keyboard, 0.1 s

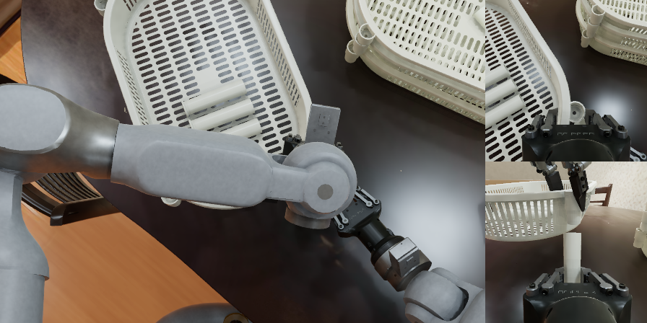R 152 1110 232, -52 36 77, 82 -2 57, 26. L 119 1013 276, 10 90 42, 98 -2 -19, 42. Camera 1194, 0 97 23, 100 0 0

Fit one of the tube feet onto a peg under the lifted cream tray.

R> a1 w2 x26 L> x42
